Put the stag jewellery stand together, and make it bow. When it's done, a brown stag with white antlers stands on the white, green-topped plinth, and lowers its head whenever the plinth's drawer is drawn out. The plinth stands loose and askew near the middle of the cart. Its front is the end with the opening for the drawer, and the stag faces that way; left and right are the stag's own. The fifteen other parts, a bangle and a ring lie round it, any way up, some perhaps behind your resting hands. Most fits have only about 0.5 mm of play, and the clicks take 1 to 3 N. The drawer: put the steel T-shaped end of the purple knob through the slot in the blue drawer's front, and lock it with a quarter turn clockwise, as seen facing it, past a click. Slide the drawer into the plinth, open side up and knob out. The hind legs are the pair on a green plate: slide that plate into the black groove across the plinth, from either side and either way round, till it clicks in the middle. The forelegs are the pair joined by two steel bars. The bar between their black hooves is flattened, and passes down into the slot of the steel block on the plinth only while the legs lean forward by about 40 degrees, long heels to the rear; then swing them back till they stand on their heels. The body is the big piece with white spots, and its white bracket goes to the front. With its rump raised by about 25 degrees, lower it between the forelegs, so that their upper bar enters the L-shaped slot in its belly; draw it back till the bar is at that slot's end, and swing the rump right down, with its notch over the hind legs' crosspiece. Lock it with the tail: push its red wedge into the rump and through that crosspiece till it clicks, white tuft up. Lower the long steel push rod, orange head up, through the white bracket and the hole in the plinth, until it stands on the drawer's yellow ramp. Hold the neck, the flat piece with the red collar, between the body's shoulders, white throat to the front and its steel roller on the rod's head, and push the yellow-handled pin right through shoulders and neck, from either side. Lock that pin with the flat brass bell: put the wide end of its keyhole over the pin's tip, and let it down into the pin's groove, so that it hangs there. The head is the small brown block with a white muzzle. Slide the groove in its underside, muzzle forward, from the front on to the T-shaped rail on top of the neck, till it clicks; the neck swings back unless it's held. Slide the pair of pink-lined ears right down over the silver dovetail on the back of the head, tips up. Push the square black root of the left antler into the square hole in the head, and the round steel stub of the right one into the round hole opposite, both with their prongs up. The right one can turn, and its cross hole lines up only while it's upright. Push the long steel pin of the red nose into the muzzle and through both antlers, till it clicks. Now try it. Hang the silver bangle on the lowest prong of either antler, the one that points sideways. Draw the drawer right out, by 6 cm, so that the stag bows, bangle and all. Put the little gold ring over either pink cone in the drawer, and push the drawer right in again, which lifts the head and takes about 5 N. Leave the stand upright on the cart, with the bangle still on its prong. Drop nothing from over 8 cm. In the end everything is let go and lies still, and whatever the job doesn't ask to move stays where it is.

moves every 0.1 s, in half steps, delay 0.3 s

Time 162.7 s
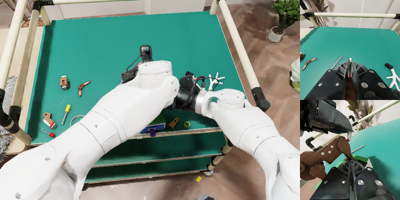C560 R499670359411526538546549574000e569615266 L493657372486569571598501518006e452604267

L503500490
L502500492
L502500496
hold
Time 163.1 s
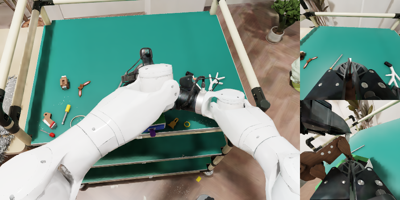C560 R499670359411526538546549574000e569615266 L493657370486569571598501518006e450605266

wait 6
L502500500502500500514
L502500500502500500513
L500502500500500500510
hold
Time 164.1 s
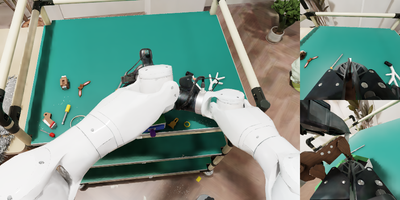C560 R499671359411526538546549574000e569615266 L493657369486569571598501518008e449605266

hold
hold
hold
R508496494 L503474484500502500500
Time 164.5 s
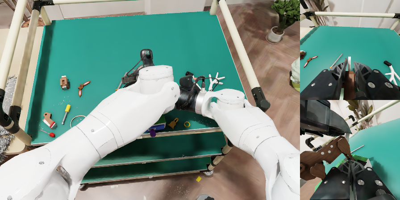C560 R499671359411526538546549574000e570615266 L494657369486569571598501518018e449605266

R519494489 L504450468500504500500
R513498491 L505460478
R498502492 L493458480500508500510
R494500494 L484448469498514500510
R494502494 L478436469500516498506
R496504496 L462460468500518498500
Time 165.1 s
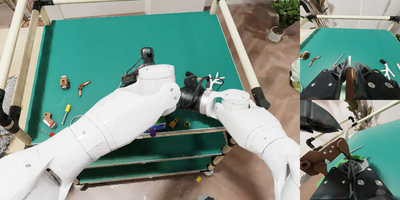C560 R502670358412526539547548574000e574615265 L494651364488569571599501515021e443605266

R496504496 L444482465498520500500
R498502498 L438498467498518500500
L443518475498516500513e430514458
L443538483498516500513e438516457
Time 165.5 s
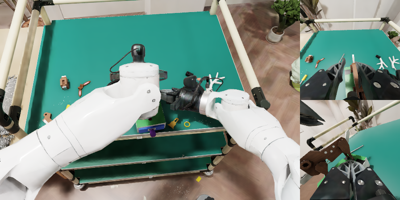C560 R502670358411526538546548574000e574615265 L489642357497570571600501503028e430603263

L443548483498516498507
L446552491498514500500
L454562498496512502500
L456566502496512502500
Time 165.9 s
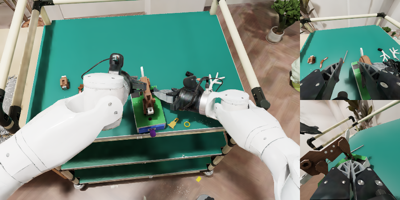C560 R502670358411526538546548574000e573615265 L478646353507571570599500489041e416605255

L462570508498512502500
L467572512498510502500
L475568513496508502500
L481544509498504500500
